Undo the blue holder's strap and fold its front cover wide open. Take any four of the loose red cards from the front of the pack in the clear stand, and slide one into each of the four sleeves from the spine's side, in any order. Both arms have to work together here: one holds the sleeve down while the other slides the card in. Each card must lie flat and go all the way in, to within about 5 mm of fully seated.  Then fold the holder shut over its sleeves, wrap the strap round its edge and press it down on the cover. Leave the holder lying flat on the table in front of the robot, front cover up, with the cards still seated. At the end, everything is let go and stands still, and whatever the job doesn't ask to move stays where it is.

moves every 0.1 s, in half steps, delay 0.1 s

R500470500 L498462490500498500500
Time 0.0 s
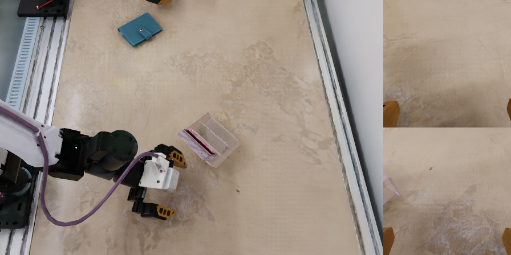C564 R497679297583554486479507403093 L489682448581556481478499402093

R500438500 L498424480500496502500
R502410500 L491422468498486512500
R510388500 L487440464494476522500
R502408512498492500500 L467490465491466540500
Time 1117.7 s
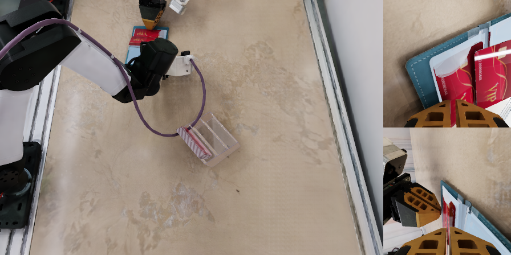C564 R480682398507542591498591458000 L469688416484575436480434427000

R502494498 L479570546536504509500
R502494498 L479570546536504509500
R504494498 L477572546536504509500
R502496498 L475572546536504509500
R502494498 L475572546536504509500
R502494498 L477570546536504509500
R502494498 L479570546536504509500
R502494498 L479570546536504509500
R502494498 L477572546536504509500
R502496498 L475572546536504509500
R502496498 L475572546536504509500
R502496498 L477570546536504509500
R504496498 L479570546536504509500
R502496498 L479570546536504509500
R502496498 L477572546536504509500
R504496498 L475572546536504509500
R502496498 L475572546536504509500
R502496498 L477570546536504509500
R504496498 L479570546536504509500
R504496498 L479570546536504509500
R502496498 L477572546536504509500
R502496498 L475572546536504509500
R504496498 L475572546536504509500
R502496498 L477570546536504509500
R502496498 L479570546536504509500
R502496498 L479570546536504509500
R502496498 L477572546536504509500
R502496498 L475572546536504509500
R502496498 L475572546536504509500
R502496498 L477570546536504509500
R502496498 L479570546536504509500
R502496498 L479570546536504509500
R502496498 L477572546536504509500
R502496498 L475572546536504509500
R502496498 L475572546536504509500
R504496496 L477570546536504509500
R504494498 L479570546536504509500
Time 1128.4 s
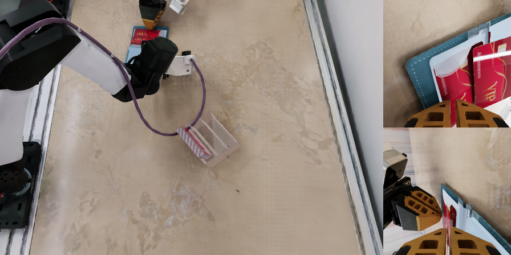C564 R481682398509542590496591458000 L469688416484575436480434427000

R498504512 L479570546536504509500
R498504512 L479570546536504509500
R498504512 L477572546536504509500
R498504512 L475572546536504509500
R498504510 L475572546536504509500
R498504506 L477572546536504509500
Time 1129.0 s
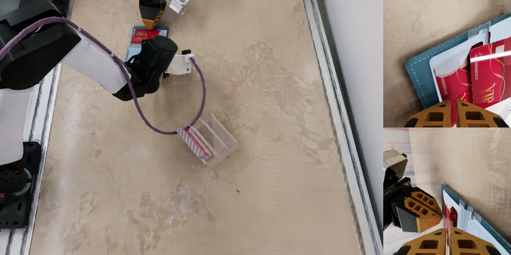C564 R481682399509542590496591458000 L469688416484575436480434427000

L479570546536504509500
L479570546536504509500
L477572546536504509500
L475572546536504509500
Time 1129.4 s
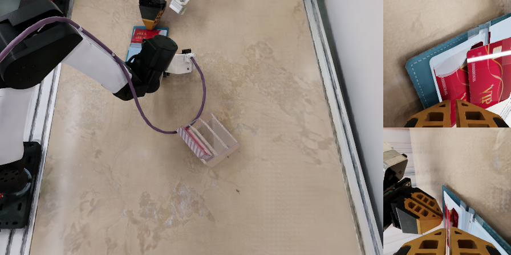C564 R481682400509542590497591458000 L469688416484575436480434427000

L475572546536504509500
R498502500 L477570546536504509500
R498502502 L479570546536504509500
R498502504 L479570546536504509500
R498502506 L477572546536504509500
R498502508 L475572546536504509500
R498502508 L475572546536504509500
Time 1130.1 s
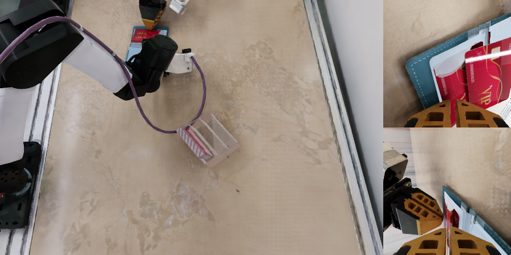C564 R481683401509542591497591459000 L469688416484575436480434427000

R498502508 L477570546536504509500
R498500506 L479570546536504509500
R498500504 L479570546536504509500
L477572546536504509500
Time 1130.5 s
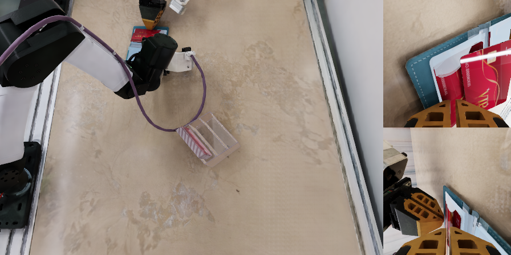C564 R481683402508541591497591459000 L469688416484575436480434427000

L475572546536504509500
L475572546536504509500
L477570546536504509500
L479570546536504509500
L479570546536504509500
L477572546536504509500
L475572546536504509500
R502500494 L475572546536504509500
R502500490500504500500 L477570546536504509500
R502500486 L479570546536504509500
R500500482 L479570546536504509500
R500500480 L477572546536504509500
R498498476 L475572546536504509500
R498498474 L475572546536504509500
R495498472 L477572546536504509500
R495498470 L479570546536504509500
R493498468 L477570546536504509500
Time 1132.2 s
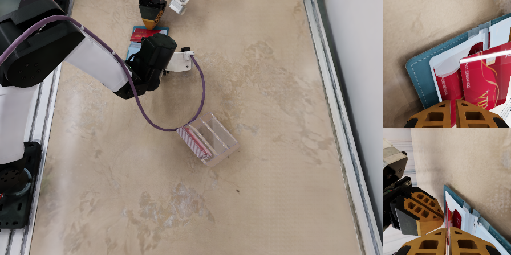C564 R480683402508541591497591459000 L469688416484575436480434427000

R493498466498504500500 L477572546536504509500
R495496464 L477572546536504509500
R497496466 L477570546536504509500
R499496470 L477570546536504509500
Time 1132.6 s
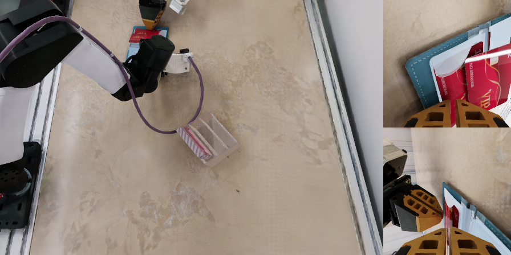C564 R480683400509541591497591459000 L469688416484575436480434427000

R498496474 L477572546536504509500
R498496474 L477572546536504509500
R498498474 L477570546536504509500
R498496474 L477570546536504509500
R498496474 L477570546536504509500
R498496474 L477572546536504509500
R498498474 L477572546536504509500
R498496474 L477570546536504509500
R500498480 L479570546536504509500
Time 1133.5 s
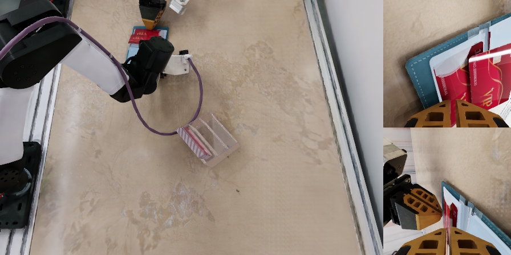C564 R479683399509541591497591459000 L469688416484575436480434427000

R500498484 L477570546536504509500
R500498484 L477572546536504509500
R500498484 L475572546536504509500
R500498484 L477572546536504509500
R500498486 L477570546536504509500
